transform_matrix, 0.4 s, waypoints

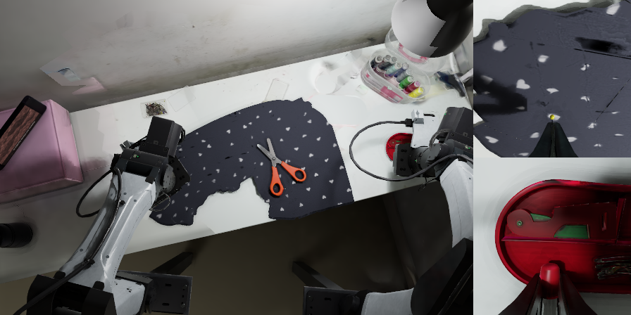R 339 -329 23, 17 1 -99, 3 -100 -1, 14. L 236 192 44, -1 0 -100, 64 -77 -1, 1. Camera 175 37 910, 15 1 -99, 8 -100 0
right matrix: 0.985 0.031 0.172 0.339 0.029 -1.000 0.010 -0.329 0.172 -0.005 -0.985 0.023; gripper: 0.014
left matrix: 0.772 0.635 -0.012 0.236 0.635 -0.772 0.001 0.192 -0.008 -0.008 -1.000 0.044; gripper: 0.001

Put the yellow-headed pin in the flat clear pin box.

right matrix: 0.982 0.026 0.188 0.343 0.024 -1.000 0.011 -0.333 0.189 -0.006 -0.982 0.023; gripper: 0.010
left matrix: 0.777 0.629 -0.011 0.237 0.629 -0.777 -0.001 0.193 -0.010 -0.006 -1.000 0.044; gripper: 0.000
